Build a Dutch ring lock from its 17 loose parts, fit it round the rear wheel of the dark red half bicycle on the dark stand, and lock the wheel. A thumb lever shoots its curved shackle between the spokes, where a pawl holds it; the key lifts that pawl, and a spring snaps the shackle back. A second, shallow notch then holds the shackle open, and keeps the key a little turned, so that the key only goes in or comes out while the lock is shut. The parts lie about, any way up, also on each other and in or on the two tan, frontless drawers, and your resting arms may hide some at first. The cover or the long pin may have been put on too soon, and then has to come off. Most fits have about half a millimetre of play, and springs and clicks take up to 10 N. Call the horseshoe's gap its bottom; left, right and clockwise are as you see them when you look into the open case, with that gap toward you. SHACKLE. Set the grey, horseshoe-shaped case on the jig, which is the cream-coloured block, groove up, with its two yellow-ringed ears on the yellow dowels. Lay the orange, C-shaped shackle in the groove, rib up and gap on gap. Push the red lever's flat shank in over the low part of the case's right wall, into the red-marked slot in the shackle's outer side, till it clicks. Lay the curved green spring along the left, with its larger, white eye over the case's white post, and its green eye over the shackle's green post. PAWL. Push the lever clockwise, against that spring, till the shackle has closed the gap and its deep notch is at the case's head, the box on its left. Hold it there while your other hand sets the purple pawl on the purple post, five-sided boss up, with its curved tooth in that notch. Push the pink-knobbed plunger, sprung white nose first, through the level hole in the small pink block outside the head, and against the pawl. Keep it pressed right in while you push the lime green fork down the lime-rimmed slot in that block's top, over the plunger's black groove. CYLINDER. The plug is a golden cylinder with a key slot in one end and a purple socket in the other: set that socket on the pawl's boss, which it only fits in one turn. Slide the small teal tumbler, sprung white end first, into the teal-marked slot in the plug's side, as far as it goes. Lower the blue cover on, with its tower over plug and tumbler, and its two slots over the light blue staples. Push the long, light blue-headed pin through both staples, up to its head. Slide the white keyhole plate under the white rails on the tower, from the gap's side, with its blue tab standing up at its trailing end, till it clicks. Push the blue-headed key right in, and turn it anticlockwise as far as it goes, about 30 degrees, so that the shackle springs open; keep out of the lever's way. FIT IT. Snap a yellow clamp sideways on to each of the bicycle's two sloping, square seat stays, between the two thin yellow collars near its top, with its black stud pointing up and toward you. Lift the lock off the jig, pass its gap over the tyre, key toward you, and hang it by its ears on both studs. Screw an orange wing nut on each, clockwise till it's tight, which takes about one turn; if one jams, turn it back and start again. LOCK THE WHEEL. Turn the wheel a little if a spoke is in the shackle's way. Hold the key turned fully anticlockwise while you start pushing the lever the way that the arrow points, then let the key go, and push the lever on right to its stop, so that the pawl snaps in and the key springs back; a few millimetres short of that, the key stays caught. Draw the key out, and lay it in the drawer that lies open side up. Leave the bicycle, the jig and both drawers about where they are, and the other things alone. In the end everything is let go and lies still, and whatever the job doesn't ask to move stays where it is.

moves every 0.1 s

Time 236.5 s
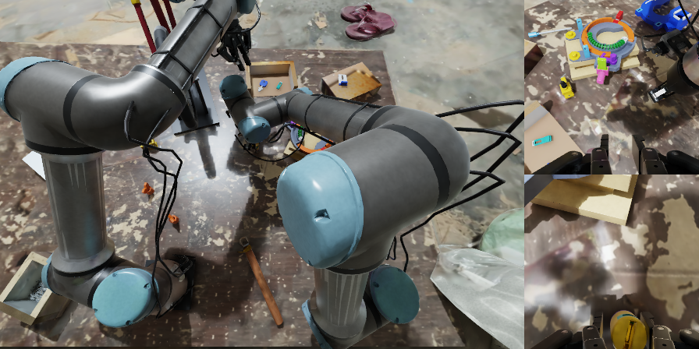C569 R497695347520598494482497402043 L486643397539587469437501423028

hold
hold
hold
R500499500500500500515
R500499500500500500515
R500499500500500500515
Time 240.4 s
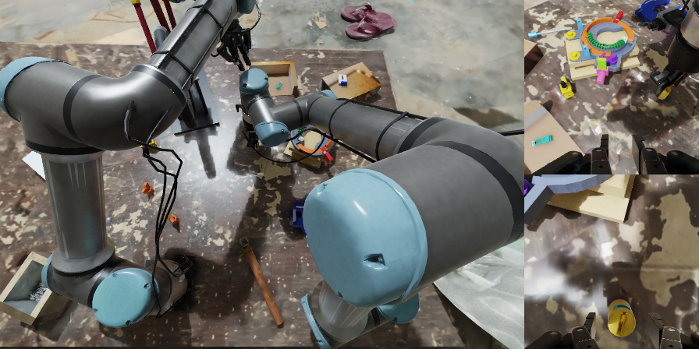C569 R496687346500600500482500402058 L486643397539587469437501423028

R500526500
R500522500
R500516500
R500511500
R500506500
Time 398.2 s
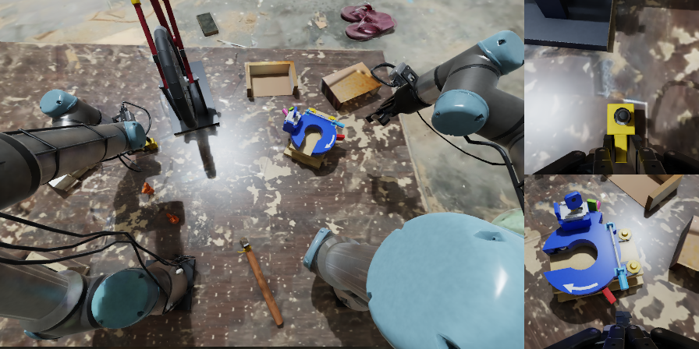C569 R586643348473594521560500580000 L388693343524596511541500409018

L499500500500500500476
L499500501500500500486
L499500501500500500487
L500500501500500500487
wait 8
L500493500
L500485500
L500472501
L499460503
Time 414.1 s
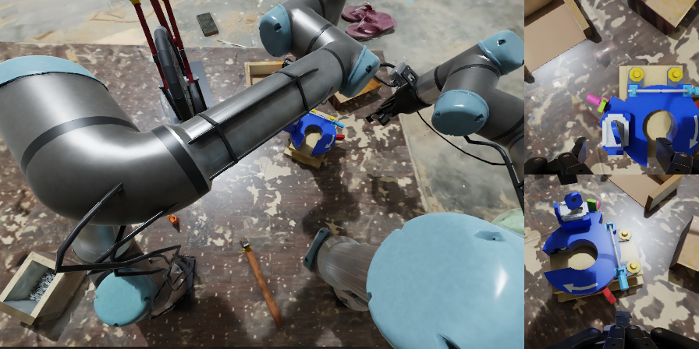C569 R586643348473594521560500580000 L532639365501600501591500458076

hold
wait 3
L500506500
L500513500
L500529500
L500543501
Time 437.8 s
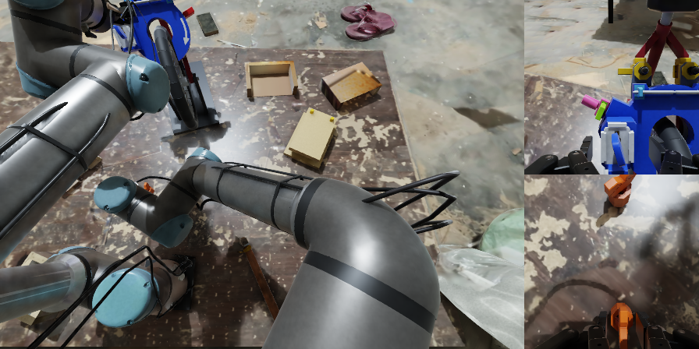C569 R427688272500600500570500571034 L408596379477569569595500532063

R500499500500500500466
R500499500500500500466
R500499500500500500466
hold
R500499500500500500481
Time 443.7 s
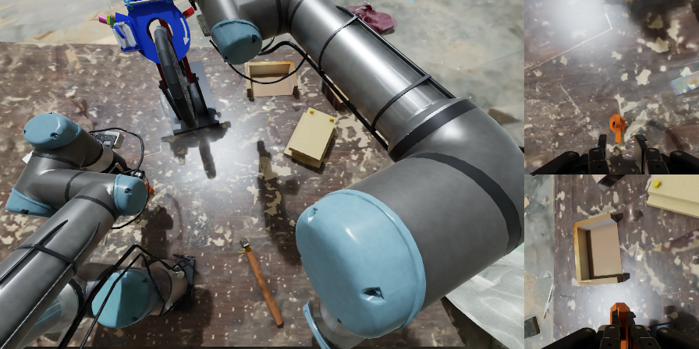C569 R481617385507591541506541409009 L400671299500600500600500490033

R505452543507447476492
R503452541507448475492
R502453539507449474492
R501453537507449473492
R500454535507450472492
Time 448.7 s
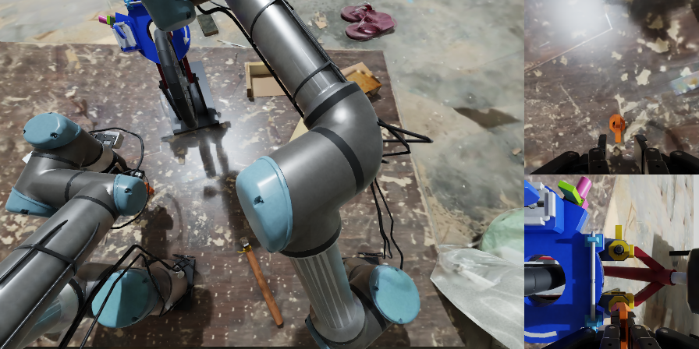C569 R431586409476568570478426564009 L400671299500600500600500490033

R499502503
R499502503
R499502503
R499502503
R499502503
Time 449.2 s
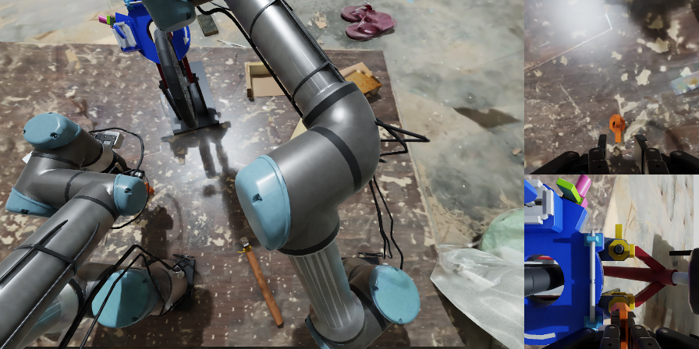C569 R431587410476568570478426564009 L400671299500600500600500490033

R498502503
R498502503
R499501502
R499501502
hold
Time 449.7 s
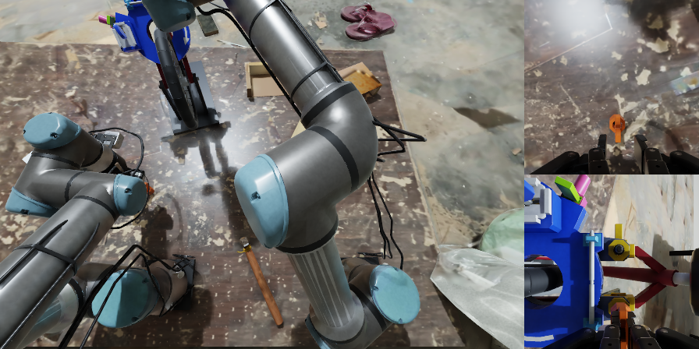C569 R430587411476567570478426564009 L400671299500600500600500490033

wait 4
R500500500
R500501501
R499501502
R499502502
R499502502
R499502502
R499502503
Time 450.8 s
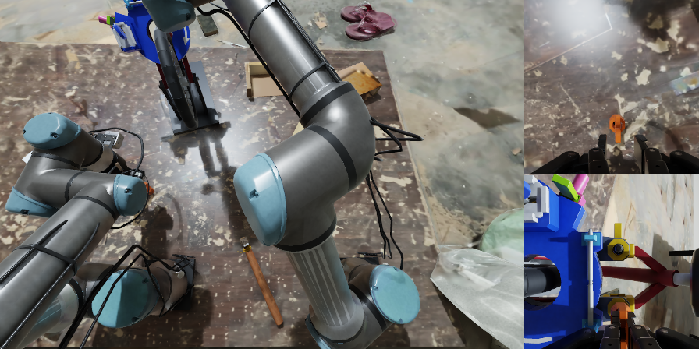C569 R430588412476567570478426564009 L400671299500600500600500490033

R499502502
R499502502
R499503502
R499503502
R499504503
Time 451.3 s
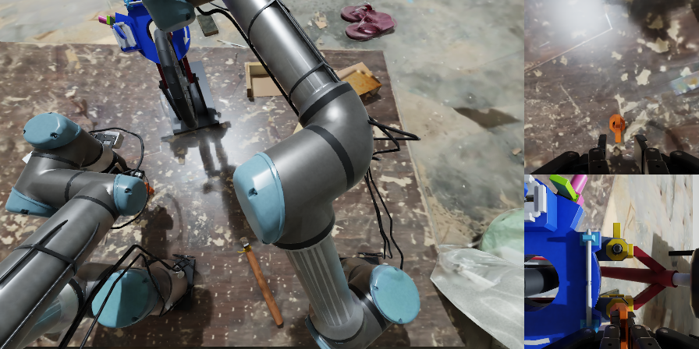C569 R430588412476567570479426564009 L400671299500600500600500490033

R500504502
R500504502
R500504501
R500504501
R500504501
R501504501
R501505501
R501505501
R501505501
R501505501
R501505501
R501505501
R501505501
R501504500
R502504499
R502503498
R502503498
R502502497
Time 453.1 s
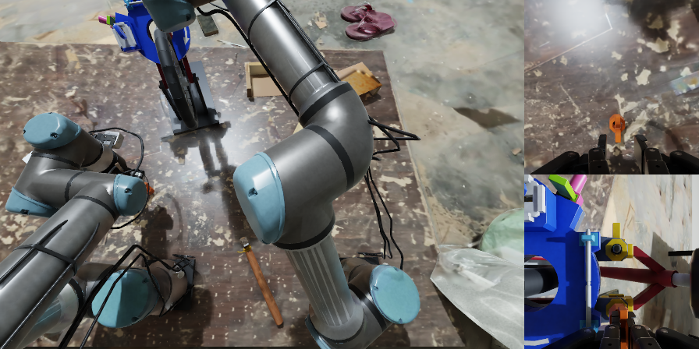C569 R430588412476567570479426563009 L400671299500600500600500490033

R502502497
R502502498
R501500499
hold
R500501500
hold
R500502501
R500502502
R500502502
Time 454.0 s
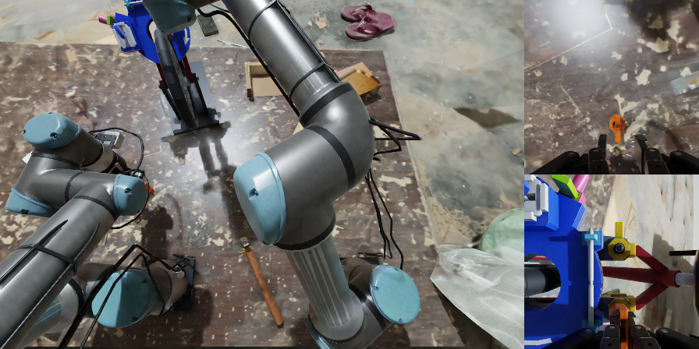C569 R430589412476567570478426564009 L400671299500600500600500490033

R500502501
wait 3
R500501500499503502492
R500501500498505505492
R500500500496511512492
R500500500494517518492
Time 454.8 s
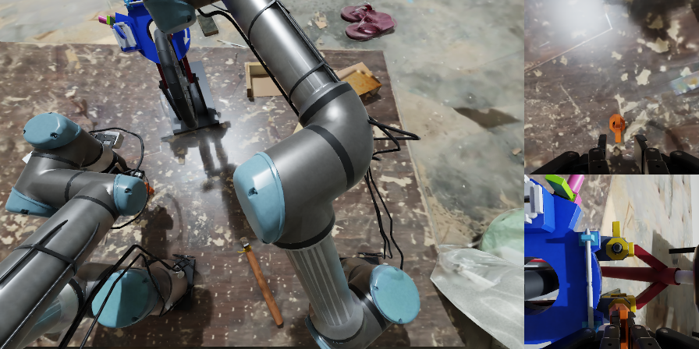C569 R430589413476567570484426566009 L400671299500600500600500490033

R500500501492524526492
R500500501490530532492
R500500501488535538492
R500500501487539541492
R500499500486541543492
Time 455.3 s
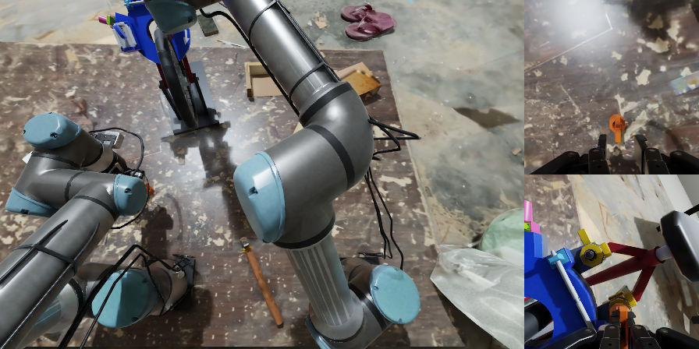C569 R430589413476567570529436571009 L400671299500600500600500490033

R499499500486542544492
R500499500486542545492
R500499500486542545492
R500500501486542545492
R500500500486542545492
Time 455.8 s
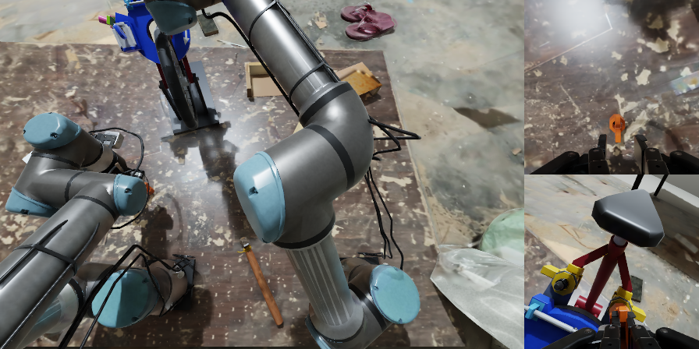C569 R430589413476567570580472554009 L400671299500600500600500490033

R500499500486543545492
R500499500486543546492
R500499500486543546492
R500499500486543546492
R500499500486542545492
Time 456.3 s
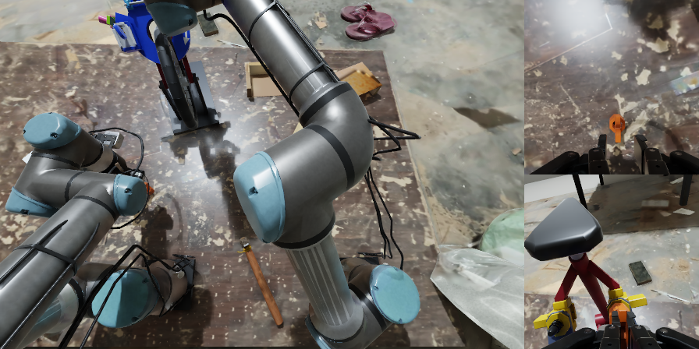C569 R430590414476567571597521513009 L400671299500600500600500490033

R500499500486542545492
R500499500486542545492
R500499500486543545492
R500499500486543545492
R500499500486543545492
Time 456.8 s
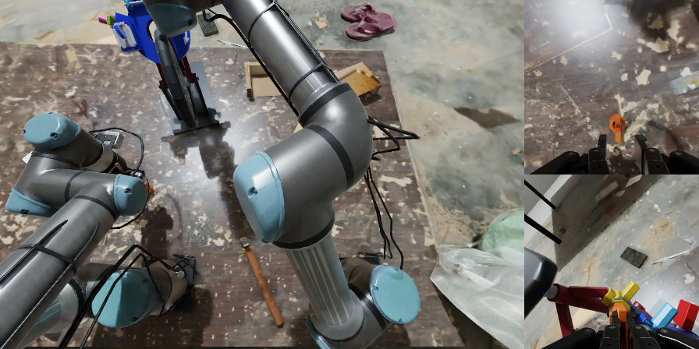C569 R430590414477567571573560468009 L400671299500600500600500490033

R500499500486543545492
R500499499486543546492
R499499500486543546492
R499499500486543546492
R499499500486542545492
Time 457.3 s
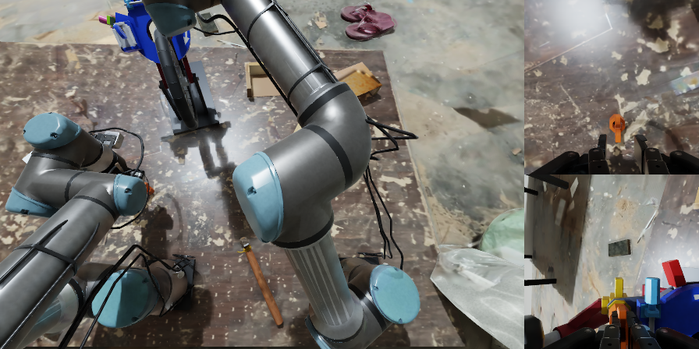C569 R430590414477567571518574435009 L400671299500600500600500490033

R499499499486542545492
R500499499486542545492
R500499499486543545492
R500499500486543545492
R499499500486543545492
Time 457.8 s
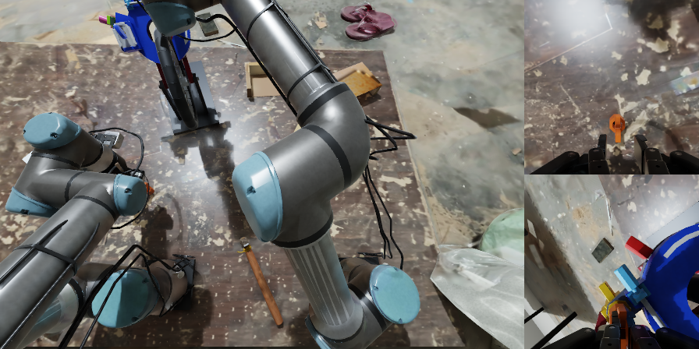C569 R430591414477567570455557431009 L400671299500600500600500490033

R499499500486543545492
R499499500486543545492
R499499500486543545492
R499499500486543545492
R499499500487541543492
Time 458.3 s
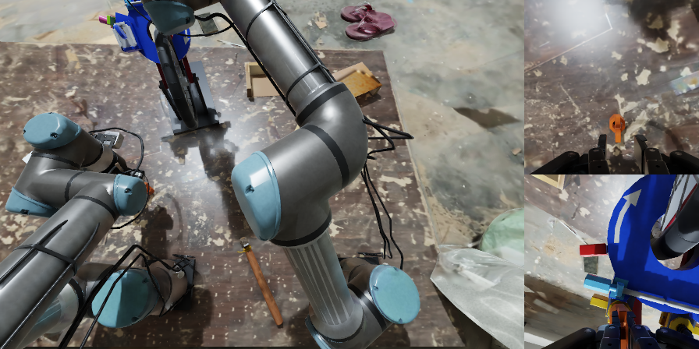C569 R430591414477568570411516456009 L400671299500600500600500490033

R499498500488538541492
R499499500489533536492
R499498500491529531492
R500498500492525527492
R500498500493522524492
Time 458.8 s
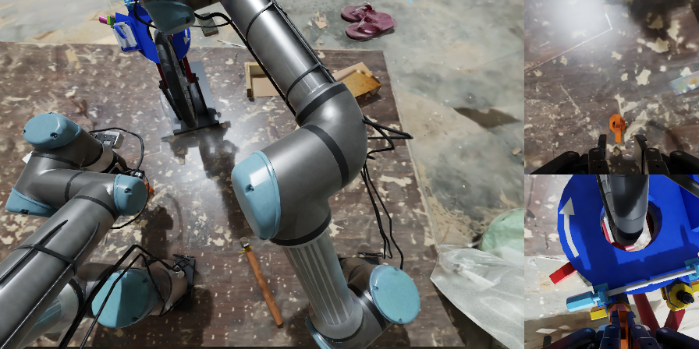C569 R430591414477568570403478489009 L400671299500600500600500490033

R500498500493520522492
R500498500494520521492
R500498500494519520492
R500498499494519520492
R500498500494519520492
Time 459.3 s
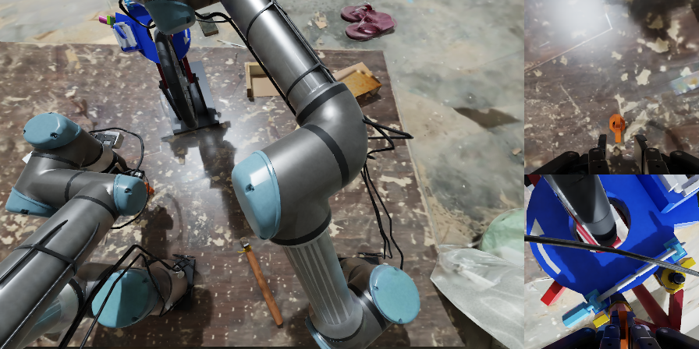C569 R430591414477568570410458510009 L400671299500600500600500490033

R500498499494519520492
R499498499494519520492
R499498499494519520492
R499498499494519520492
R499498499494519520492
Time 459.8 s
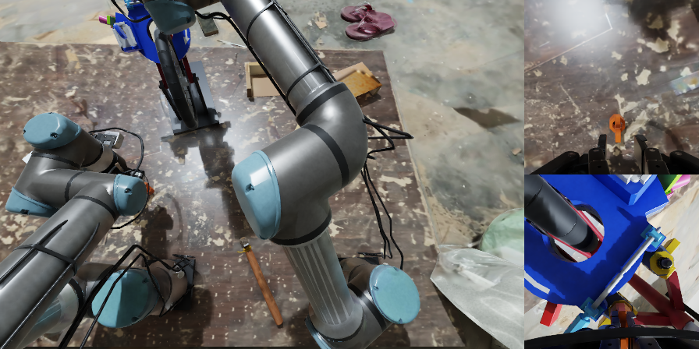C569 R430591414477567570424443530009 L400671299500600500600500490033

R499498499494519520492
R499498499494519520491
R499498499494518520491
R499498499494518520490
R499498499494516518490
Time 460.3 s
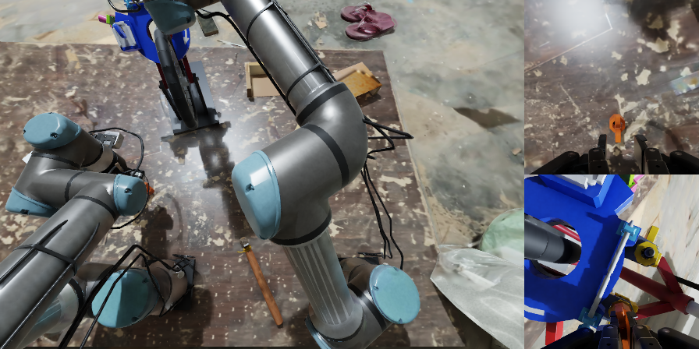C569 R430591414477567570444432547012 L400671299500600500600500490033

R499498499495514516488
R499498499497510511487
R499498499498507507486
R500498499499504504485
R500498499499502503485
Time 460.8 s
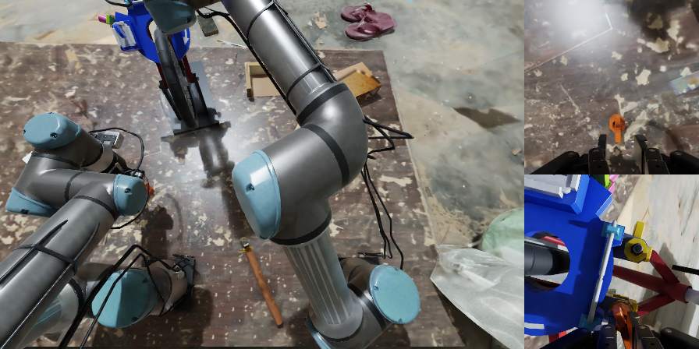C569 R430591414477568570457428555015 L400671299500600500600500490033

hold
hold
hold
hold
hold
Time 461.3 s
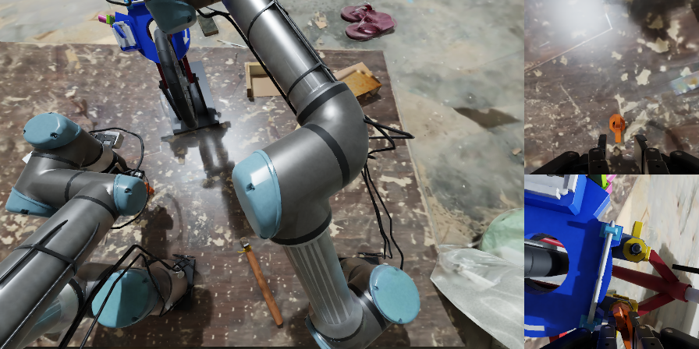C569 R430591414476568570458428556016 L400671299500600500600500490033

hold
hold
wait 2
R499499499501500499514
R500499499501500499512
R500499499501500499512
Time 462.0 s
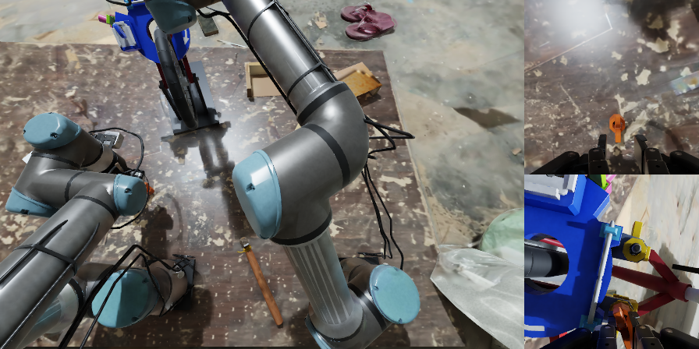C569 R430591414476568570459428556020 L400671299500600500600500490033

R500499499501500499512
R500499500
hold
hold
hold
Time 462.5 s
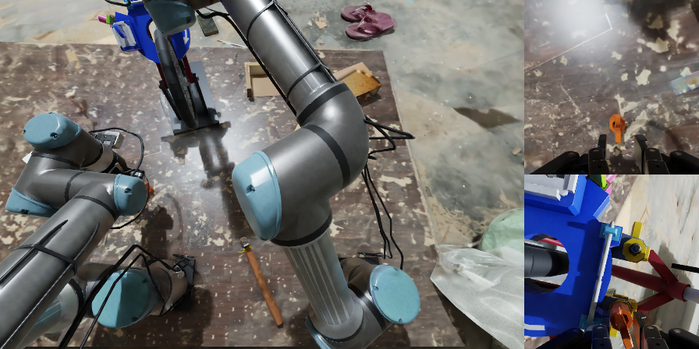C569 R430590414477567570458428555028 L400671299500600500600500490033

hold
hold
hold
hold
hold
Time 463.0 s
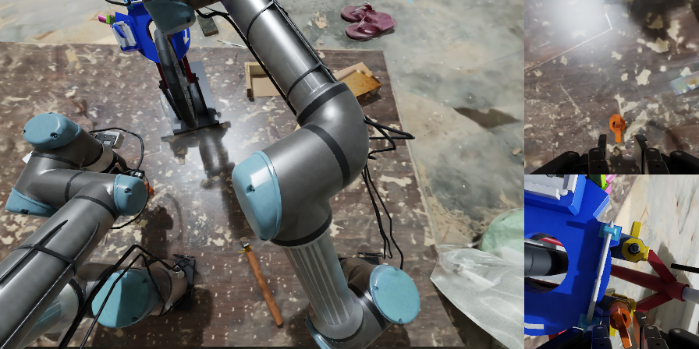C569 R429590414477567570458428555028 L400671299500600500600500490033

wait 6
R502495495 L500506500
R504490490 L500512500
R507481481499500501500 L500525500
R510471472 L500535500
R509470471 L500540500
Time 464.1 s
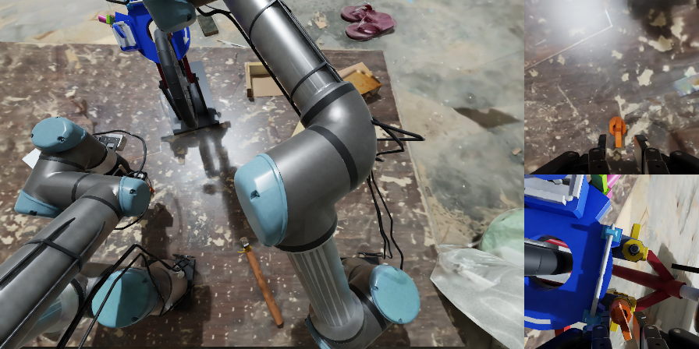C569 R431587410477568570458428556028 L400675299500600501600500490033

R509472472 L500541500
R506479480 L500535499
R504486487 L500529499
R502491492 L500523499
R501494496 L500519499
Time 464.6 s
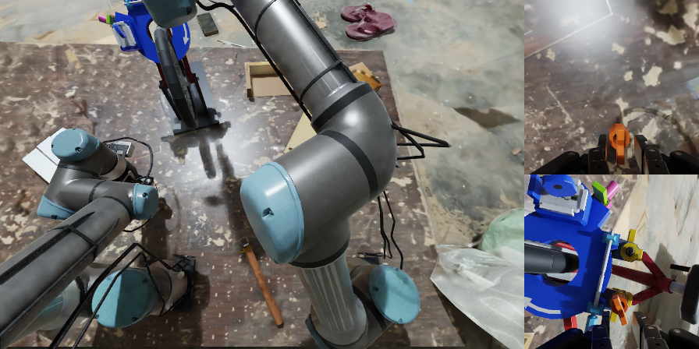C569 R433582405476568570459428556028 L400685299500600501600500490033

R501496497 L500513499
R501497498 L500508499
R500498499 L500505499
L500503500
hold
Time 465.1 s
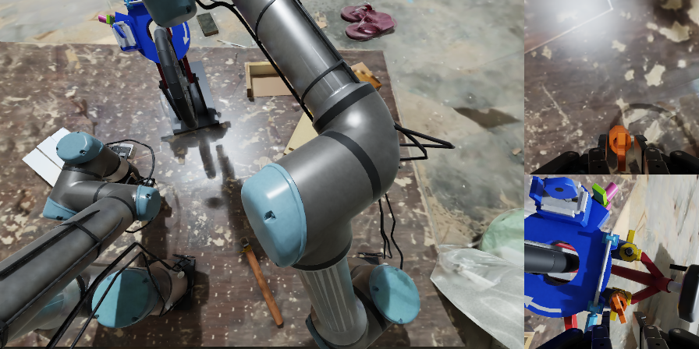C569 R433581404476568570459428556028 L400688299500600501600500490033

hold
hold
hold
hold
R500502501
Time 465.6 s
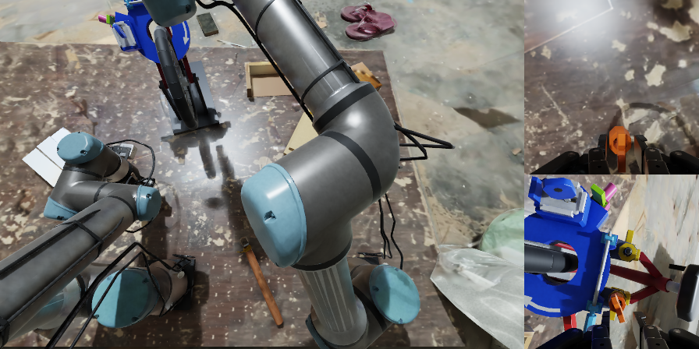C569 R433580404476567570459428556028 L400688299500600500600500490033

R500503501
R500502500
hold
hold
hold
hold
